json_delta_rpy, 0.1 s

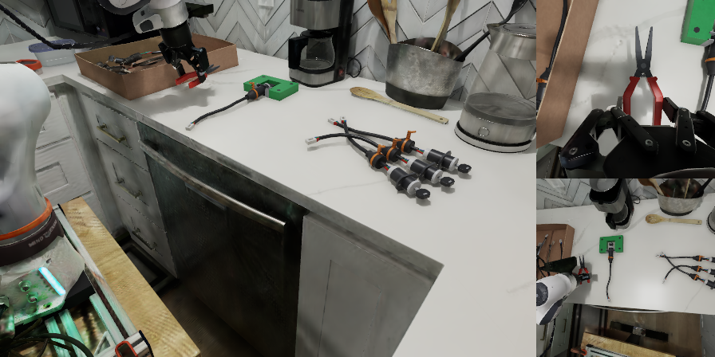R 507 249 71, 30 16 -94, 34 -94 -5, 63. Camera 37 -607 392, 54 61 -58, 75 -67 -2

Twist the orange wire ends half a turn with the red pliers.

{"arm": {"position": {"x": 0.4, "y": 1.6, "z": -10.4}, "rotation": {"roll": 0.4, "pitch": -0.5, "yaw": 0.4}, "grip": 0.74}}
